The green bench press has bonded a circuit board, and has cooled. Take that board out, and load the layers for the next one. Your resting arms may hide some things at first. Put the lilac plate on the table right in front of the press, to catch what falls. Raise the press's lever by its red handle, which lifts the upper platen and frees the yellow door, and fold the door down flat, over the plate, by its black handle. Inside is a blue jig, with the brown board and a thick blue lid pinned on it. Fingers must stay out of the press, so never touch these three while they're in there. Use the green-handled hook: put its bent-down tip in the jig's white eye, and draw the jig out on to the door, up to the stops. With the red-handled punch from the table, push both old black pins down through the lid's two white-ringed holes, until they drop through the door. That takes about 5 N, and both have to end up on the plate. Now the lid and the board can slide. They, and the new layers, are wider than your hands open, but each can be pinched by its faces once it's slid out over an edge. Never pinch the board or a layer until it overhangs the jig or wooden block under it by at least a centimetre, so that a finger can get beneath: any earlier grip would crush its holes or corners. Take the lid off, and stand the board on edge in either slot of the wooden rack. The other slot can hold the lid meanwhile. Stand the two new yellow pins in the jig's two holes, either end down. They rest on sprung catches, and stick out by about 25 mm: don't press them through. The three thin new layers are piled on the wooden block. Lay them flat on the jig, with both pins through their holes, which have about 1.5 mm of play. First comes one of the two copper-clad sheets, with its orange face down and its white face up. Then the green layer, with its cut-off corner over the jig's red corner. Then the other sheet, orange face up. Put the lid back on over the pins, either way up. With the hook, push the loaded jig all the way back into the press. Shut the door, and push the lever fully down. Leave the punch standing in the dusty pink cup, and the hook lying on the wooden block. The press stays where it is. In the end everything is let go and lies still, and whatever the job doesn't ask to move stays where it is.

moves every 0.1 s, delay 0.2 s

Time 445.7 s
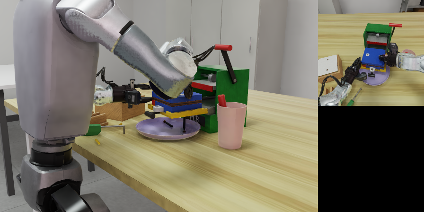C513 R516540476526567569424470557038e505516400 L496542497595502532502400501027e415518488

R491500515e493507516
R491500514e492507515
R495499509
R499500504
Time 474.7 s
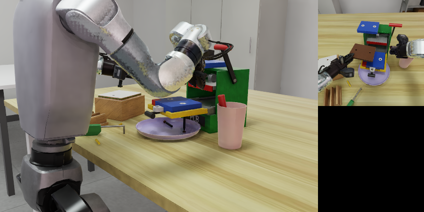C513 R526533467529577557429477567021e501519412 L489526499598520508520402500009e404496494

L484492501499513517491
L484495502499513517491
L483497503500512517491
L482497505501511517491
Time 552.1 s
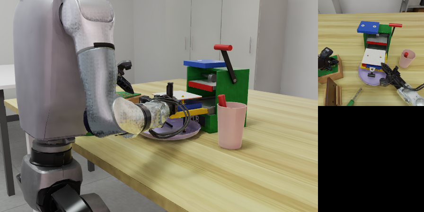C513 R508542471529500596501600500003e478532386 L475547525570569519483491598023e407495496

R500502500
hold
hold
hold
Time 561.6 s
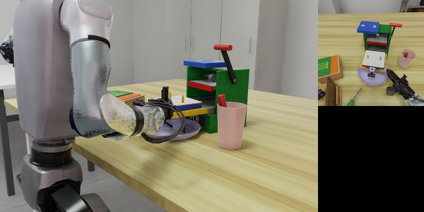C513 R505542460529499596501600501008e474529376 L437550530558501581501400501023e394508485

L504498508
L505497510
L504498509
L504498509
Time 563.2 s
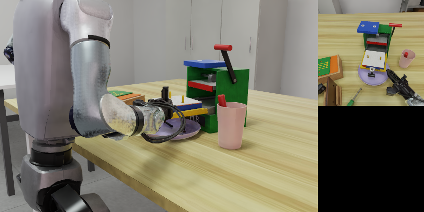C513 R505542460529499596501600501008e474529376 L440550534557501582500400501003e397508486

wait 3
R501497499503499507520 L503485501497499498500
R501495498505498514520 L506470503495499496500
R501495498505498513511 L506474501495499496500
R501495499505498513500 L510474501492499494500
R501495499505498513500 L512471504490499492500
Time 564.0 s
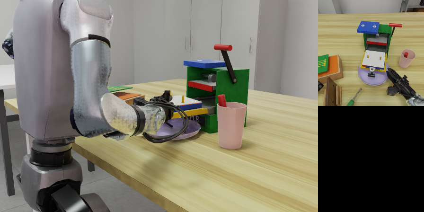C513 R505541460527499596492600504027e475528376 L440544536556502583499400503003e395503487

R502495498505498514500 L514464506489499490500
R502495497505497517500 L517465503485499488500
R502494497506497519500 L518464501483499487500
R502495498505498514500 L514475499487500489500
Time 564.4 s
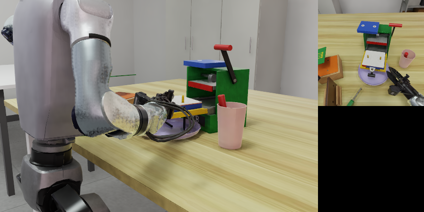C513 R505540459525497597476597509028e476528375 L444533538556507583491401514003e395493489

R503495498506498515500 L514482495486501488500
R503494497506497518500 L515483494485501487500
R503493497507496522500 L517482492483502485500
R503492497508496522500 L517487489482502484500
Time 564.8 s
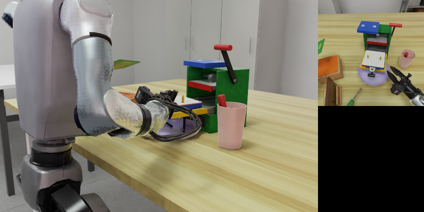C513 R505538458523496597458590514028e477527374 L448524538557514581479407530003e396483490

R503492497508497522500 L517491487482503484500
R503492496508497522500 L516494485482504484500
R503492496508497522500 L516496484483504483500
R503493496508496523500 L515497484483504484500
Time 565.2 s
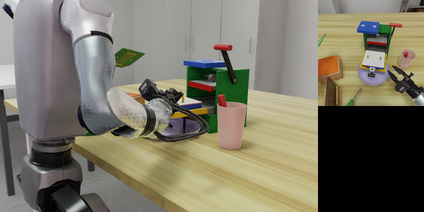C513 R506536457520493598436574518028e479526373 L454521534562520576465420549003e398477489

R503492496508496523500 L514500483482504485500
R503492496508496523500 L514500483482504485500
R502492497508496522500 L514499484483504484500
R502493497508497522500 L513499484483504484500
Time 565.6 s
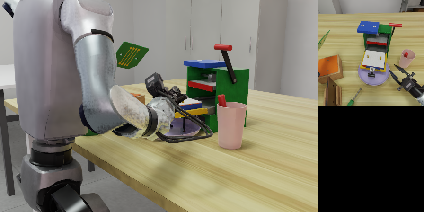C513 R506533456518490598417552521028e479525373 L459520528569523568455440566003e398476489

R502493498508497522500 L513499483482504484500
R501493499508496522500 L513499483482503485500
R499493500508496522500 L514499483482503485500
R498492501508496522500 L514499483482504485500
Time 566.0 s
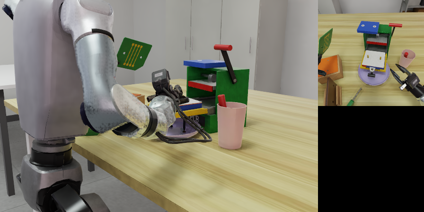C513 R507531455518486597406526521028e480525372 L463520523577523560450464578003e397478489

R498493502507496522500 L514498483483504484500
R497495503507496522500 L514497483483504484500
R496496504507496522500 L514498483483504485500
R495496504508496523500 L514497483483504485500
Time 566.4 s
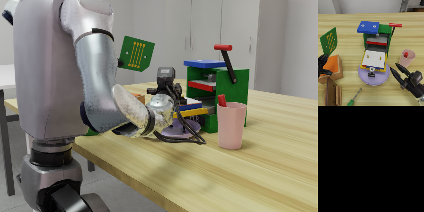C513 R506529456518482597402499518028e480525372 L468521517583521552449491585003e396482490

R494495505508496523500 L514497483483504484500
R494495506507496523500 L514497483483505484500
R493496506507496522500 L514497483483505485500
R493496506507496522500 L514497483483504485500
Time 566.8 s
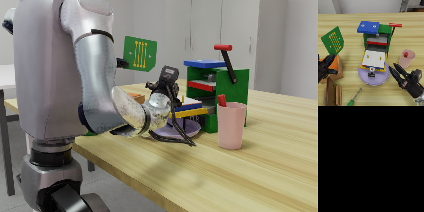C513 R505527457519478596405471513028e479526373 L473521512588515545453518587003e396489490

R493496506508496522500 L514497483483504485500
R493495506508496522500 L514496482483505484500
R493496506508496522500 L514496483483505484500
R493496506508495522500e500502503 L513496483483504485500
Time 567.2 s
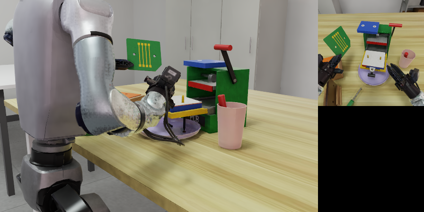C513 R503526459522475594416446505028e478527374 L477521506592508538463544582003e396497489

R492496507508495522500e500502504 L513496483483504485500
R492495507508495522500 L513496483484505485500
R492495507508496523500 L513496483484505484500
R493495507507496522500 L513497483484505485500
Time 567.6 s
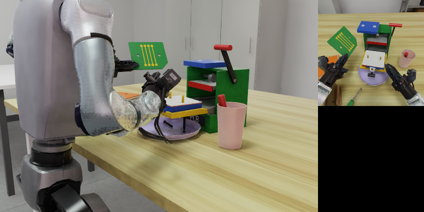C513 R501524461525473593433426496028e477528375 L482520500594498533476566571003e398506488

R493495506507495522500 L512497482483505485500
R492496506508495522500 L512496481483505485500e508526484
R495494513507496520500 L511497477483506485500e508527481
R498492520506497517500 L510496476484506485500
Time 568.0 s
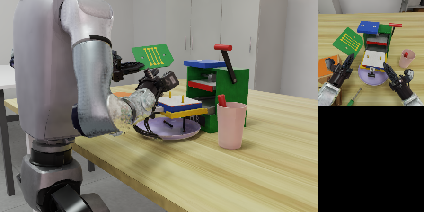C513 R499523463528472592455412487028e475529377 L487521495595488530493582556003e401515484

R499494515503497510500 L508497472485507486500
R498498507501498505500 L506499469486508487500
R498501502 L504501473490507491500
R498499501 L502500476493506493500
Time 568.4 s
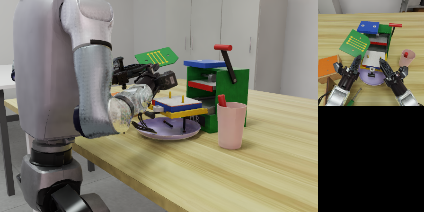C513 R498520468531471591472406480028e474531381 L490521487593477528511591539003e403523478

R498499501 L501499478494506494500
R498499501 L501499480494506494500e499508484
R498499501 L501498482495505495500e499508485
R499499501 L500497486497504496500
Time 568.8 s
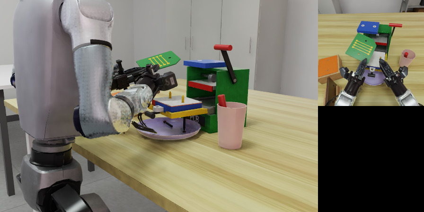C513 R498521468531472591473406480028e475531381 L491522479593473524520594529003e405527474

L500494487499504495500
L500495487498503496500
L501496486497503496500
L500496486497504496500
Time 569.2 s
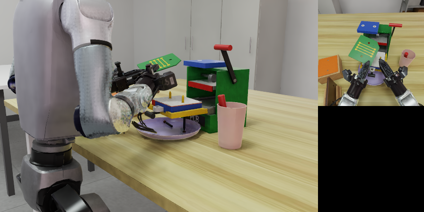C513 R498521468530472591473406480028e475531381 L491523476593471523523594525003e404528470

L500496490498503496500
L500496492498502497500e499503492
L500497494498502498500e499503492
L500495495
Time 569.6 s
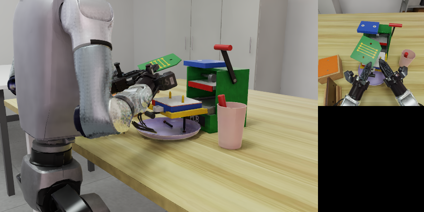C513 R498521468530472591473406480028e475531381 L491523474593469521526594523003e405529469

L500494496
L500494496
L500495496
L500497497
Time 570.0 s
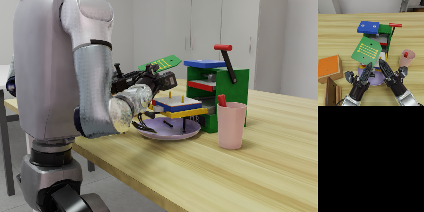C513 R498521468530472591473406480028e475531381 L491523473593469521526594522003e404530468

L500498497
L500499498
hold
hold
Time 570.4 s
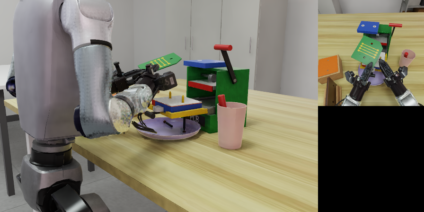C513 R498521468530472591473406480028e475531382 L491522473592468520528594521003e404530467

hold
R502498506501503500500
R504496512501506501500
R505497513501507501500
R504499508500504500500
R503500506
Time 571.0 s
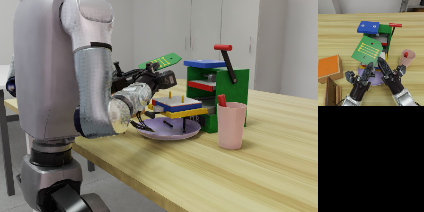C513 R499519471534470589474406479028e474533385 L491522472593468520528594521003e404530467

R503499506
R503499507
R504499507
R504499507
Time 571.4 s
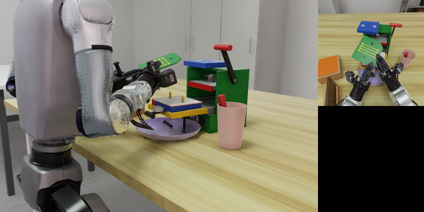C513 R500519473536470588473406479028e474534388 L491522472593468520528594521003e404530467

R504498507
R503499504499501500494
R502500501499501500494
R501501500499501500487
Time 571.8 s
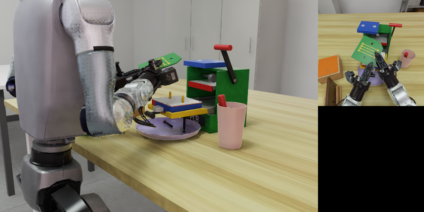C513 R501518476536470588473406479027e475534390 L491522472592468520528594521003e404530467

R501500500500501499487
R501500500500501499490
R501500500500500499493
R501499500500500500495
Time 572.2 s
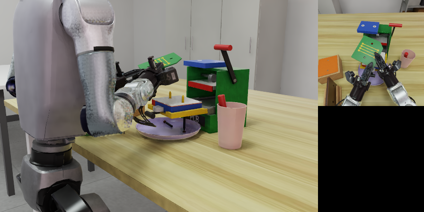C513 R501518476536471588473406480010e475534391 L491522472593468520528594521003e404530467

hold
hold
hold
hold
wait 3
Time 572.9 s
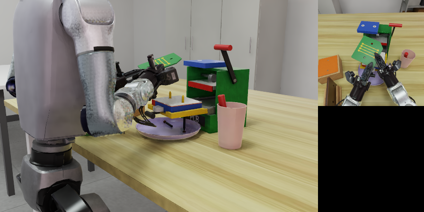C513 R501518476536471589472406480003e475534391 L491522472592468520528594521003e404530467

hold
L499500500500500500521
L498500500500500500521
L489504498500500500513
R498500500 L480507496
R498500500 L470506498505503503500
R498500500 L464503501510507504500
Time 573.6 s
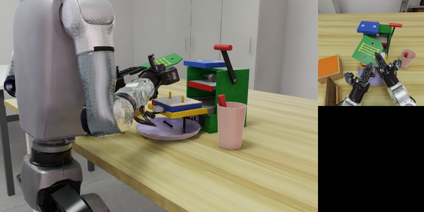C513 R502518476537471588472406481003e475534391 L489523472593468520528594521023e402528467

R498500500 L473497509514509507500e472468518
L484493515515508508500e482470520
L493491520517506510500
L495495524518505512500
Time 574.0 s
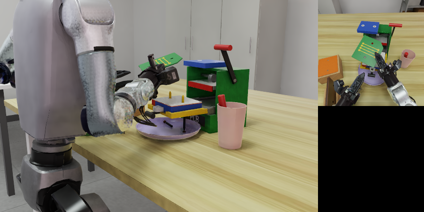C513 R501518476537471588472406480003e475534391 L478525472596474508522593531023e392519471

L497497526518503512500
L498497527518502512500
L499497528518502512500
L499497529518502512500e500475511
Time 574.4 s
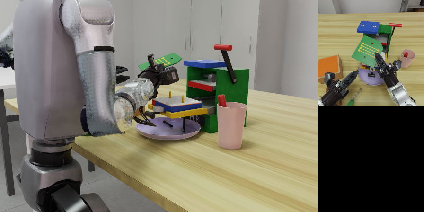C513 R501518476536471588472406480003e475534391 L476524479599489496511586550023e390508480

L499498530519501513500e501477508
L499498531520501513500
L500497531521501513500
L499497532520501512500
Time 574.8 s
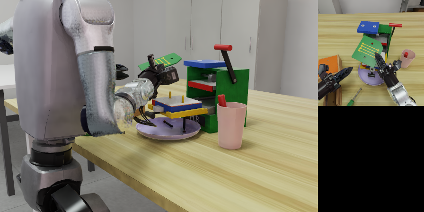C513 R501518476536471588472406480003e475534391 L475525487599507491501574567023e390498484

L499497533520501512500
L499496533520501512500e506483505
L500495533520501512500e505487504
L499495533521501513500
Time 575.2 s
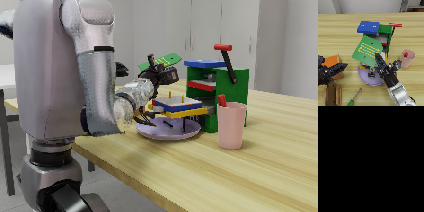C513 R501518476536471588472406480003e475534391 L474525496596526490493557582023e393489488

L499495534522501513500
L498496534521501513500
L498499535521501513500
L496504534520500514500
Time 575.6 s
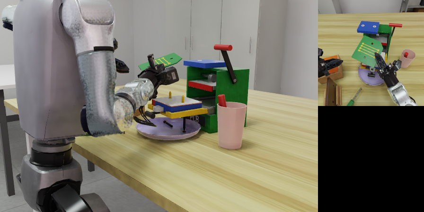C513 R501518476536471588472406480003e475534391 L474525504590543494490535593023e395485489

L496510535520499515500
L495515536520498516500
R500500500500500500504 L497525534517497515500
L498531531514495513500
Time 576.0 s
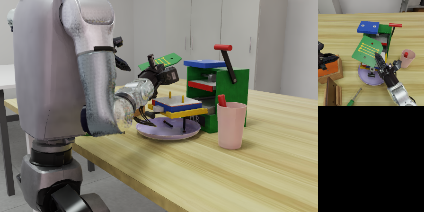C513 R501518476536471588472406480003e475534391 L474526513583556502490511599023e398487492

L499530528511495510500
L498520524509495507500
L498515520507496504500
L499511516505496502500
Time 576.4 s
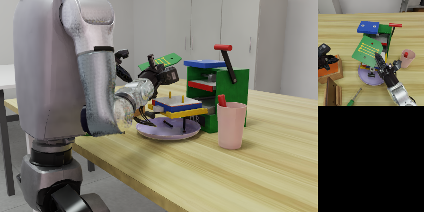C513 R501518476536471588472406480003e475534391 L475538520573567511489496599023e403494494

L502508514505497500500
L502504513505497499500
L502501512504497499500
L503499512503498498500
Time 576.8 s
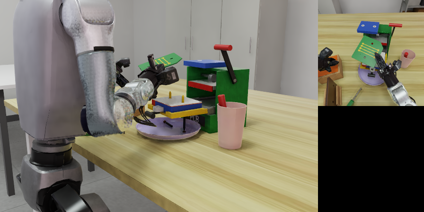C513 R501518476536471588472406480003e475534391 L474545522570570515487492599023e405498495

L502500512503498498500
L502499512503498498500
L503499511503497499500
L502498510503497499500
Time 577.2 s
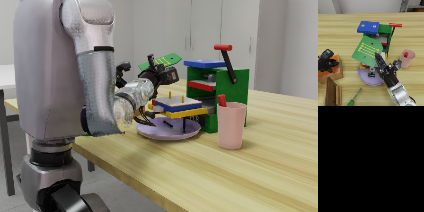C513 R501518476536471588472406480003e475534391 L474548523569570517486490599023e406500495

L502494510503498498500
L501492510503498498500
L501492509502498498500
L501492508502498498500
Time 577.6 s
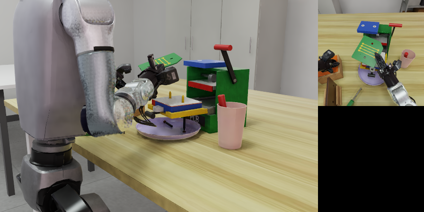C513 R501518476536471588472406480003e475534391 L474550524568571517486489598023e406501495

L501492508502498498500
L502493507502498498500
L502494506
L501496504
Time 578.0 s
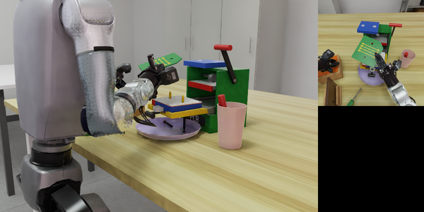C513 R501518476536471588472406480003e475534391 L474549525569570518486489598023e406501495

L501497501
hold
hold
hold
